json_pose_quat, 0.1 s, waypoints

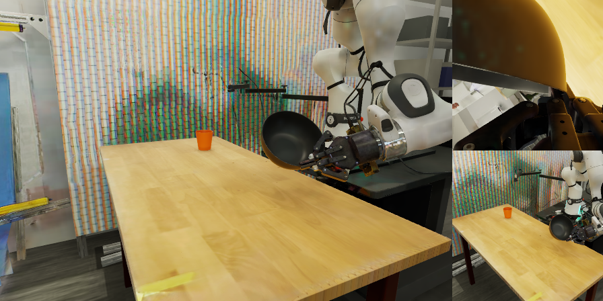R 476 335 111, 82 -47 -33, 0 57 -82, 6. Camera 951 869 319, -43 -87 -24, -90 44 0
{"arm": {"position": [0.476, 0.335, 0.111], "rotation": [0.408, -0.212, 0.788, -0.410], "gripper": 0.006}}

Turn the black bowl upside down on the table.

{"arm": {"position": [0.437, 0.347, 0.091], "rotation": [0.226, -0.406, 0.654, -0.597], "gripper": 0.000}}
